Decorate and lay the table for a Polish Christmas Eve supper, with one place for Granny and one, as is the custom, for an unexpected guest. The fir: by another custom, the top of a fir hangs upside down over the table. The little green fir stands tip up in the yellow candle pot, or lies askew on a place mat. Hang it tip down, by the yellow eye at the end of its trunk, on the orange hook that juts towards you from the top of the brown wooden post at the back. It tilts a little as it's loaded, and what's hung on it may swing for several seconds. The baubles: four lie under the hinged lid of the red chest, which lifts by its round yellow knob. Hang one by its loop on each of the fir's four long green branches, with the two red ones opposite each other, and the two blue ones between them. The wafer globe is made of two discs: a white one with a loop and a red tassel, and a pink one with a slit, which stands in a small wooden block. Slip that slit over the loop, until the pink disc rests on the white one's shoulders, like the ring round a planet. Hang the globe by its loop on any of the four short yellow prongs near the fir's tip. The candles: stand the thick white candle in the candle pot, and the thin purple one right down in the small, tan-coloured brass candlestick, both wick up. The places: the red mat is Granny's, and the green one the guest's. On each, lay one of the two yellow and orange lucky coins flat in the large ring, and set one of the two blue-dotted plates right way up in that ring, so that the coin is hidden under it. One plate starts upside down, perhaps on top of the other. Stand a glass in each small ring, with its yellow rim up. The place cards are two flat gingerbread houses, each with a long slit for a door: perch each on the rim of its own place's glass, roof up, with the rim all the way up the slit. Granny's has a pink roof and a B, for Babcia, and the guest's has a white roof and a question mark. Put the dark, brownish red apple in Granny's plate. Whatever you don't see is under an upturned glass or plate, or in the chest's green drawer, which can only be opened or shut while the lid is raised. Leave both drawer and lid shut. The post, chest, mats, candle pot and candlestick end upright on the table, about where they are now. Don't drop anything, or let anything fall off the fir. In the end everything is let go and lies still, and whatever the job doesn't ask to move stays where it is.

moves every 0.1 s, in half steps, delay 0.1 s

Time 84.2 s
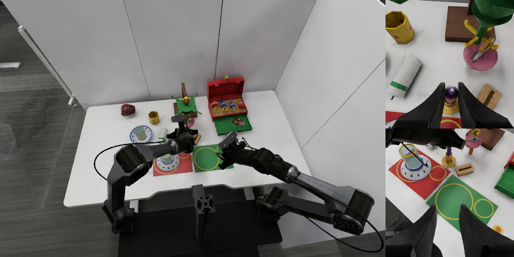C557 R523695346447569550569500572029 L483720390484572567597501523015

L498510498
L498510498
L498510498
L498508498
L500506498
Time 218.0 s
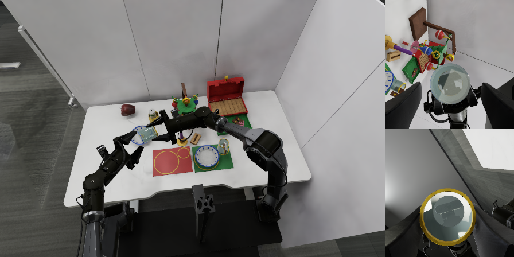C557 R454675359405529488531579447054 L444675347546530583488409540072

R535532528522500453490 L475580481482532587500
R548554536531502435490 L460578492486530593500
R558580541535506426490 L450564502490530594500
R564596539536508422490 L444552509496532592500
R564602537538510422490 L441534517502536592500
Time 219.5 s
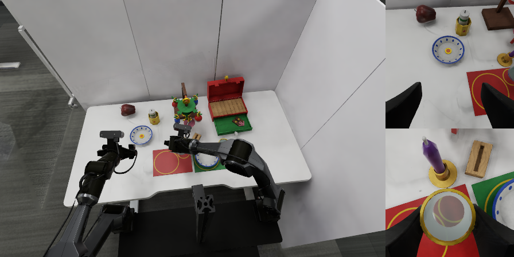C557 R484729372506587549598503482054 L427690352500572569600499501072

R502544506506498494490 L501492514
R500528506 L501494514
R500520504 L501494512
R500514502 L500494510
R502514502 L500496506
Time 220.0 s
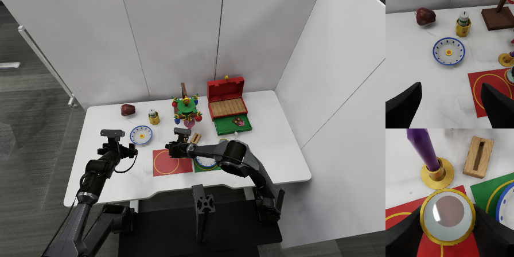C557 R484733373506586551598503482054 L427690353500571570600500500072

R502514502 L500496504
R502514502
R502512500
R502508500
R500502498
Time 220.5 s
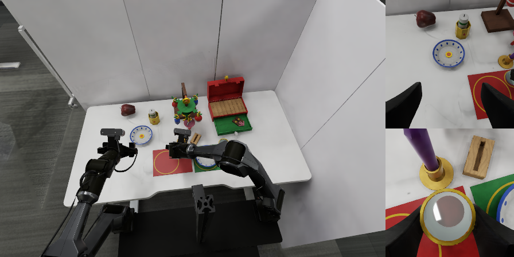C557 R484735373507586551599502483054 L427689354500571570600500500072

hold
hold
R500500498500500500518
R500502498500500500518
R499484488498500500515 L501508522492500502495
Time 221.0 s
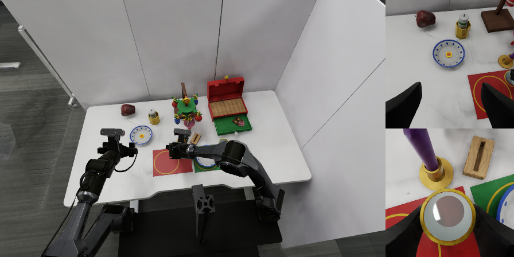C557 R484735373507585552599502483069 L427689354500571570600500500072

R499466478 L502514544486502503495
R507442474498498500500 L502534582474506505489
R517422473 L505552610464508506491
R560414499492492500500 L505574620462508504488
R599412522486488501500 L503590614462508502492
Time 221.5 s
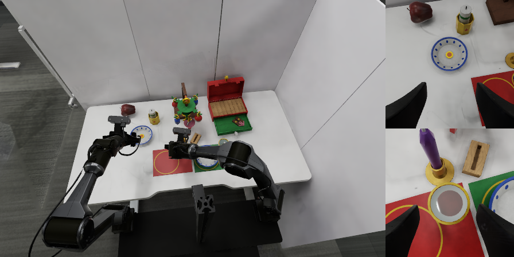C557 R485724369504586551599504487070 L428698372499584555600504495055

R629416536486484501500 L500608598464508500489
R638418540490482506500 L500614590466508500492
R639422524496478508500 L499620574466508500500
R638424514500476510500 L497620564470506499500
R616440501504480510500 L498596542476504499500
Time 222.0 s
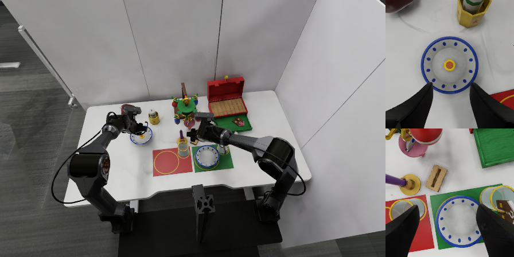C557 R514706375496589546600505499070 L427722392500595533599504488044

R596452496508482508500 L499570524482504497500
R552474494506490506500 L502534508490502498500
R522486499504494504500 L502512498494500498500
R504494502 L502500494
R500496502 L502498492
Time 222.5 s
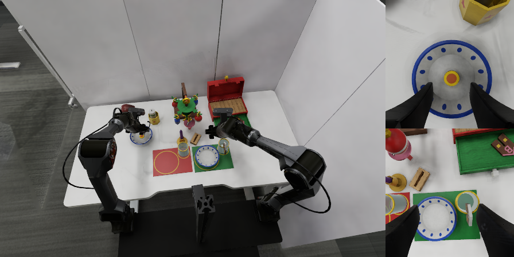C557 R525701374491587548600507507070 L427731396501596527599503486044

R500496502 L502500492
R502496502 L502500490
R502496502 L502500492
L500500494
hold
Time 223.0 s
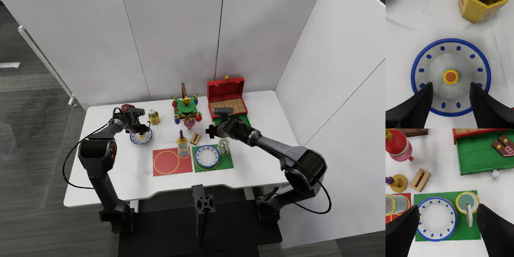C557 R526700374489587548599509506070 L427732395501597525599502486044

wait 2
L500508502
L500518506
L500530508
L499540512
L499540514
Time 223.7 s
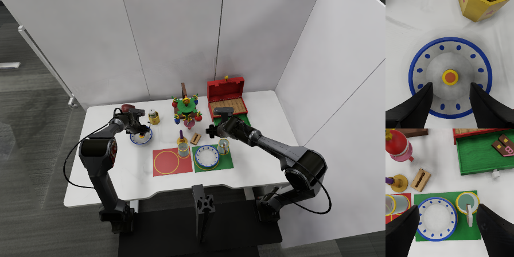C557 R526700374489587548599509506070 L427735395502597524599501487044

L499538512
L502532510
L502530508
L502526506
L500524504
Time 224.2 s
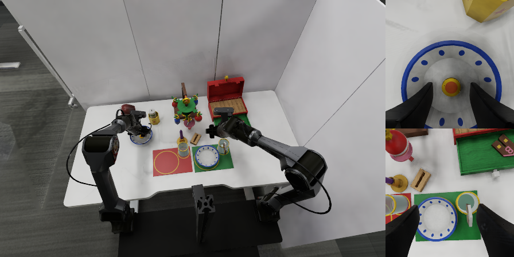C557 R526700374489587548599509506070 L427740397502597525599501488044

L500518502
L500514500
L502510500
L500508500
L500508500
L500508500
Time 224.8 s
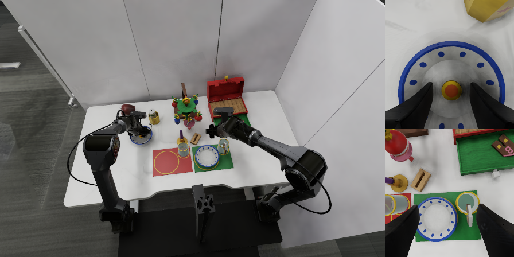C557 R526700374489587548599509506070 L427741397502597525599501487044

L502508500
L500506500
hold
hold
hold
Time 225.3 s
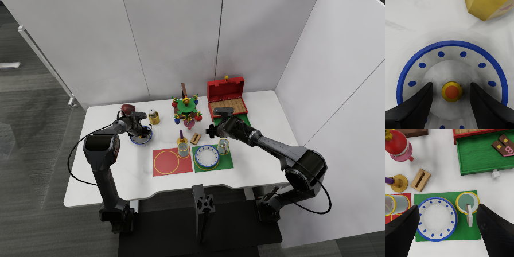C557 R526700374489587548599509506070 L427742397502597525599502487044

hold
L500500500500500500460
L500500500500500500460
L500500500500500500471
L500500500500500500476
L500500500500500500476
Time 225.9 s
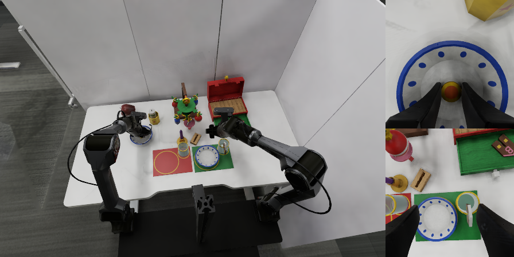C557 R526700374489587548599509506070 L427742397502597525599502487024

L500500500500500500476
L500480500
L500462500
L517438477
L532416459502502502490
L562424423
L583450390498502504490
L603488381496498504490
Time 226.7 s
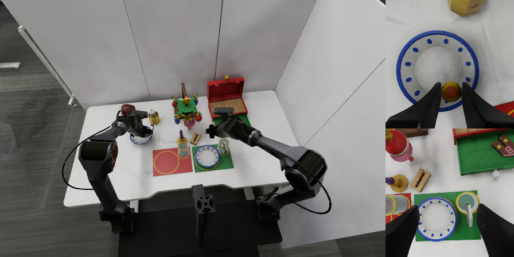C557 R526700374489587548599509506070 L436731386502597525599502486024

L613512391498494502490
L618528403502494500490
L620534411504494498490
L593538426506496496490
L569542439506498494490
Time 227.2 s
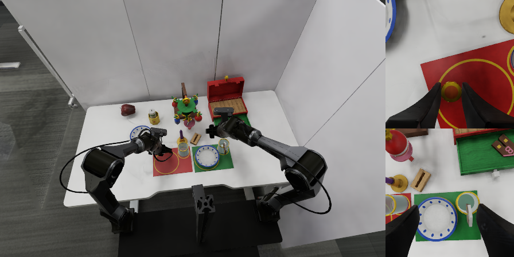C557 R526700374489587548599509506070 L459738364500597523599503488024

L536538464504500496490
L517534485
L506520498
L504510500
hold
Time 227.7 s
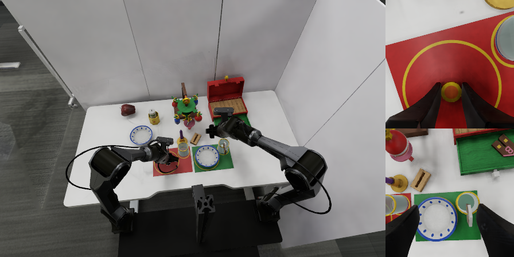C557 R526700374489587548599509506070 L463744360502597524599501488024

hold
hold
L500500498502502502519
L500500500502502500519
L500500500500500500515
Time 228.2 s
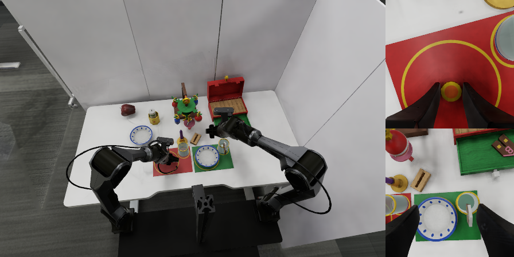C557 R526700374489587548599509506070 L463744359501597525599502488041

hold
hold
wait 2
L500482496
L498464492
L492442494502504506500
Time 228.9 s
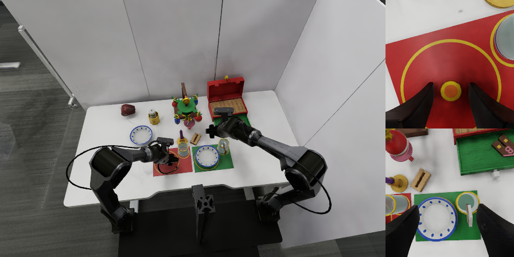C557 R526700374489587548599509506070 L463743359501597524599501488042

L486426497503508512500
L460442534504520538495
L435462567505530562495
L414472588508536580490
L402478594510536589492
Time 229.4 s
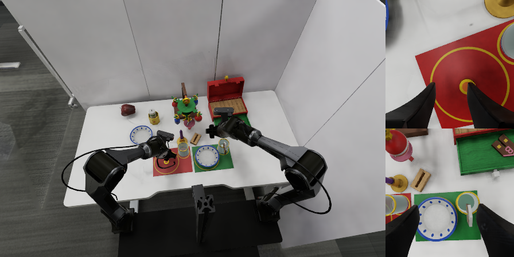C557 R526700374489587548599509506070 L456734366479594528593528475034

L412484590512540587493
L426490587512544581500
L451494568511536559500
L472496553510528540500
L485494531509514520500
